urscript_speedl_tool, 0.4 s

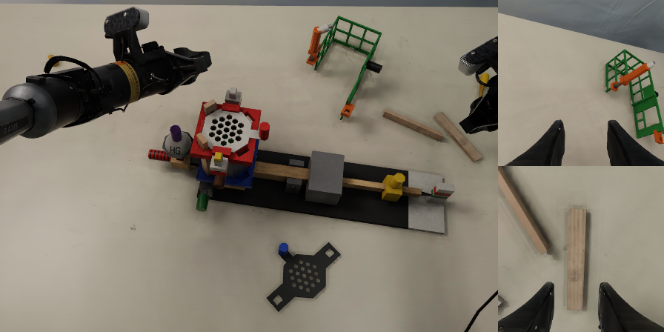R 390 633 401, -8 98 15, 86 0 51, 34. L -78 561 462, 62 46 64, 75 -57 -32, 32. Camera 705, 1 90 44, 100 -1 0

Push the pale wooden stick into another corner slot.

speedl(in_tool([0.001, 0.004, 0.099, 0.01, 0.00, -0.01]), a=5) # right
rq_move(167) # right
speedl(in_tool([0.000, 0.000, 0.000, 0.00, 0.00, 0.00]), a=5) # left
rq_move(174) # left
